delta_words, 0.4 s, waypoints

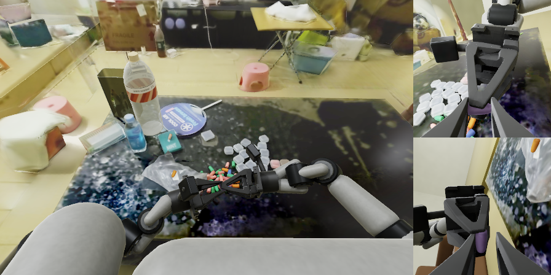R 53 491 289, -99 16 -3, 15 94 31, 20. L 38 484 282, 94 1 33, 32 27 -91, 22. Base. Camera 611, 0 72 70, 100 0 0

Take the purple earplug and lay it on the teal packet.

R right 1 up 4 near 1 tipaway 0 open 1 L left 1 down 3 away 1 tipaway 0 close 2 B500500500
